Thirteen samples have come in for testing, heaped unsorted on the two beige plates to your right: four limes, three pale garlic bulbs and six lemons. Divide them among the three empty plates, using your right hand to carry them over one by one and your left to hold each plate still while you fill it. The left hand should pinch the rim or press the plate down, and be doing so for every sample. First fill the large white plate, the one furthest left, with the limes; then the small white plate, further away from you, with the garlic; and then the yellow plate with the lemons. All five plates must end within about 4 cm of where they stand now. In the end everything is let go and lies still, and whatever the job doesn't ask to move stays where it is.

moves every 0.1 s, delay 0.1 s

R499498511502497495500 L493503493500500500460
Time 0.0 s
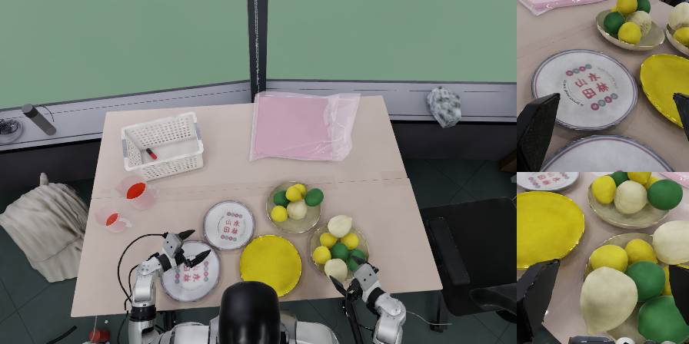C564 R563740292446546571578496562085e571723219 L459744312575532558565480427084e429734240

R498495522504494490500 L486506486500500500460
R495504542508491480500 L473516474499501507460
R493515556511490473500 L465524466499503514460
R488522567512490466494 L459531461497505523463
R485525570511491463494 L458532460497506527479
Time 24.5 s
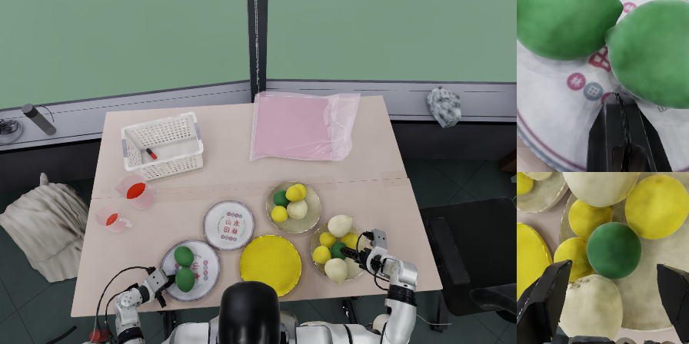C564 R574755305457579544584553489066e581709249 L436772289563560550560503420000e428730228

R488524506496506509500 L499510493495498500500
R486526505495506508500 L499510493495498500500
R488522504496504505500 L499510493495498500500
R491518503498502503500 L499509493495498500500
R494513501 L499510493495498500500
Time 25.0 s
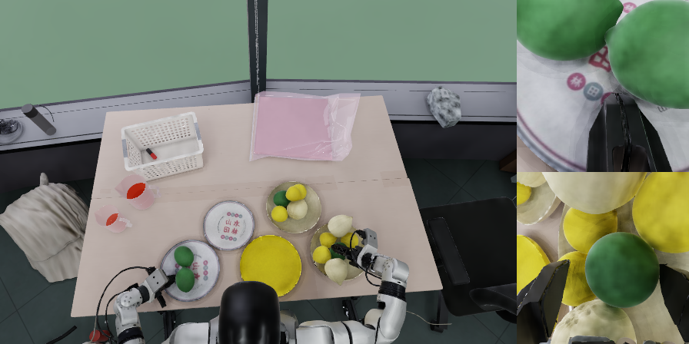C564 R568763308451575545578560483070e579717253 L436772289563560550560503420000e428730228

R496511500 L499510493495498500500
R498508499498501500466 L499510493495498500500
R500505498498501500466 L499510493495498500500
R499503498498501501478 L499510493495498500500
R499504497498501501479 L499510493495498500500
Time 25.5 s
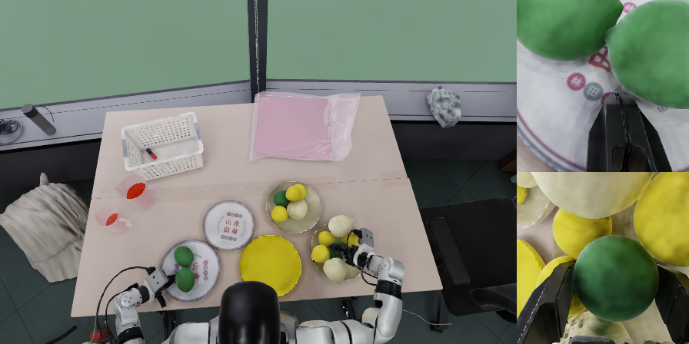C564 R567766310452575545578560482057e578719254 L436772289563560550560503420000e428730228

R498492499499500501479 L499509493495498500500
R496481500 L499509493495498500500
R484466500508492501490 L499510493495498500500
R472457499517484501490 L499510493495498500500
R460453497524477500490 L499510493495498500500
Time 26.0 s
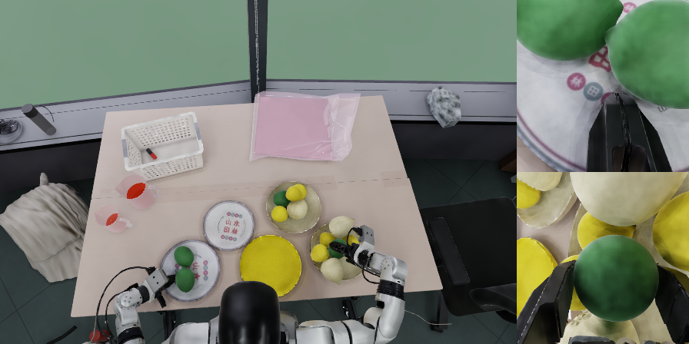C564 R566761310452575545579560485057e579717253 L436772289563560550560503420000e428730228

R452448498528473500490 L499510493495498500500
R444450497529471497490 L499510493495498500500
R440455496528471494490 L499510493495498500500
R431468495526472493490 L499510493495498500500
R426479494523473494490 L499510493495498500500
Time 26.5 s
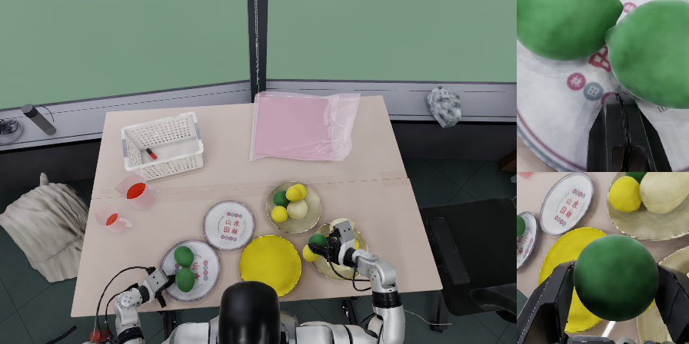C564 R546740310436559549577551539057e580716248 L436772289563560550560503420000e428730228

R421494493518474494490 L499510493495498500500
R421506493514476492490 L499510493495498500500
R422516492510479491490 L499509493495498500500
R424524492507481490490 L499509493495498500500
R427529492504485490490 L499510493495498500500
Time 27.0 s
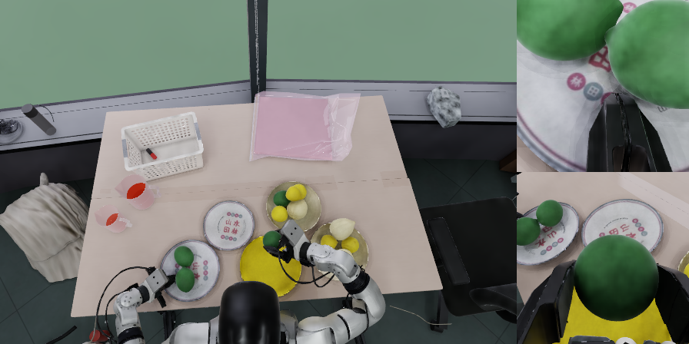C564 R507733310423550539555520581057e572721266 L436772289563560550560503420000e428730228

R429532493503487489490 L499510493495498500500
R431535494500491490490 L499510493495498500500
R432536496499493490490 L499510493495498500500
R436540497498497492490 L499510493495498500500
R439541499497500493490 L499510493495498500500
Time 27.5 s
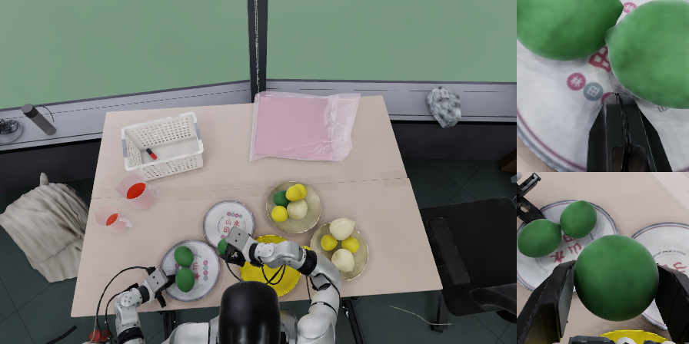C564 R474743307422557527539511591057e548728283 L436772289563560550560503420000e428730228

R452542501497503495490 L499510493495498500500
R463541503497504496490 L499510493495498500500
R478535504498503498490 L499510493495498500500
R485529502 L499509493495498500500
R491521500 L499509493495498500500
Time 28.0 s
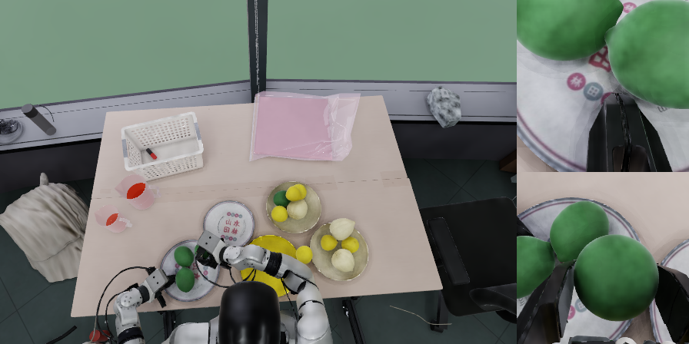C564 R456759309427562528544512589057e531731283 L436772289563560550560503420000e428730228

R491516497 L499510493495498500500
R496513496499499499515 L499510493495498500500
R500511496499499497515 L499510493495498500500
R502510495499499497512 L499510493495499500500
R499504495 L499510493495499500500
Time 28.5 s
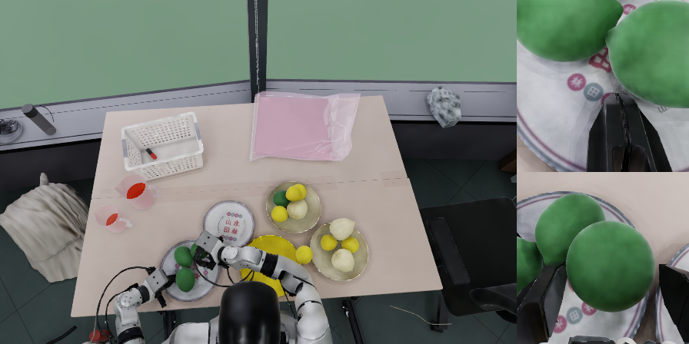C564 R454763309427562528544512589069e529731283 L436772289563560550560503420000e428730228

R498503495 L499510493495499500500
R498502495 L499509493495498500500
R497502495 L499509493495498500500
R497502495 L500509493495498500500
R497502495 L499510493494498501500
